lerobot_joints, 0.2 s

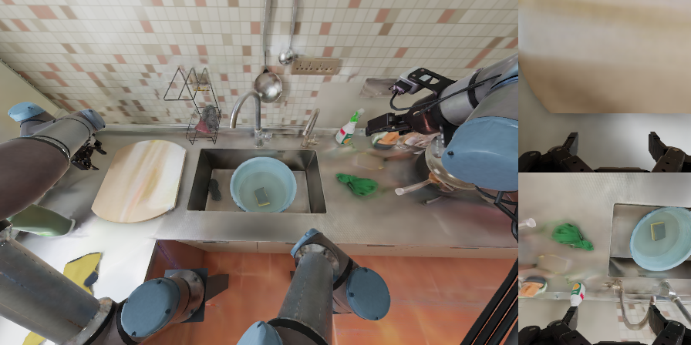R joints 44 -126 111 -94 -70 -41, 376 -347 615, 47 2 -88, 1 100 2, 88. L joints 120 -51 77 -116 -90 -59, 557 750 262, 0 -1 -100, -100 1 0, 87. Camera 67 2 966, 49 -2 -87, -4 -100 0
{"right_j1.pos": 44.4, "right_j2.pos": -125.6, "right_j3.pos": 110.5, "right_j4.pos": -94.1, "right_j5.pos": -70.1, "right_j6.pos": -40.7, "right_grip.pos": 100, "left_j1.pos": 119.8, "left_j2.pos": -51.3, "left_j3.pos": 77.4, "left_j4.pos": -115.5, "left_j5.pos": -90.4, "left_j6.pos": -59.0, "left_grip.pos": 99}

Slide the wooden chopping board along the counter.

{"right_j1.pos": 44.4, "right_j2.pos": -125.6, "right_j3.pos": 110.5, "right_j4.pos": -94.1, "right_j5.pos": -70.1, "right_j6.pos": -40.7, "right_grip.pos": 100, "left_j1.pos": 119.9, "left_j2.pos": -51.0, "left_j3.pos": 77.1, "left_j4.pos": -115.6, "left_j5.pos": -90.2, "left_j6.pos": -59.1, "left_grip.pos": 100}
